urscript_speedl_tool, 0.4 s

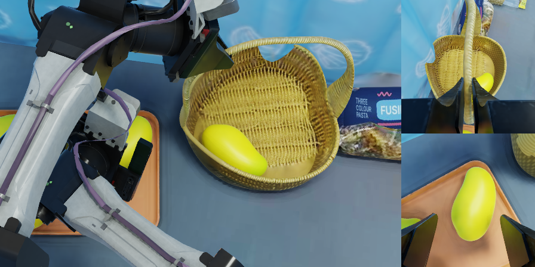R -136 966 317, 31 64 70, 88 8 -47, 86. L 32 793 389, 89 44 11, 17 -12 -98, 9. Camera 1047, 0 94 33, 100 0 0

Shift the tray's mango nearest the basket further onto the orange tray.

speedl(in_tool([-0.035, 0.000, 0.047, -0.06, 0.01, -0.08]), a=5) # right
rq_move(0) # right
speedl(in_tool([0.000, 0.000, 0.000, 0.00, 0.00, 0.00]), a=5) # left
rq_move(255) # left
